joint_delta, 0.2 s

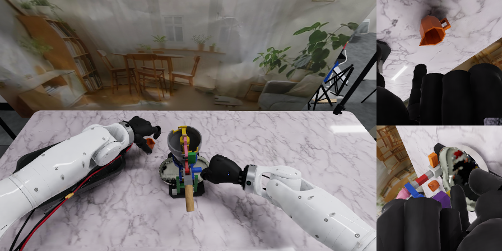R joints 108 49 -135 -82 -113 -15 -35, 460 -97 69, 33 19 -92, -40 -86 -33, 18, tips -14 -134 184, 0 -163 191, -24 -135 99, -2 -129 88, 10 -129 84. L joints 45 -54 -27 -73 53 -3 -13, 574 136 87, -6 -28 -96, 98 -20 -1, 52, tips -29 122 202, -13 185 197, -23 135 90, -9 132 79, 7 126 76. Camera 96 -11 705, 68 0 -73, 0 -100 1

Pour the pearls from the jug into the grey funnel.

R500500500500500500500503t500500500i500500500r500500500 L474480519537531487496504t500500500i500500500
